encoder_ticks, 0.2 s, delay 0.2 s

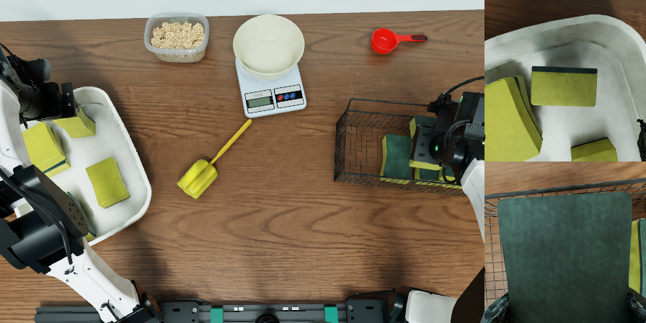R joints -14 84 53 -30 -4 -4, 340 -328 123, 49 -6 -87, -17 -99 -2, 50. L joints 28 115 104 -60 8 19, 415 449 167, 33 4 -94, 15 -99 1, 90. Camera 17 26 915, 34 3 -94, -1 -100 -4
1894,3001,2647,1710,2007,1999,50,2368,3357,3229,1364,2137,2264,90

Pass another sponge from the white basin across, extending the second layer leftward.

1891,3011,2644,1713,2021,2008,46,2367,3358,3224,1363,2135,2261,90
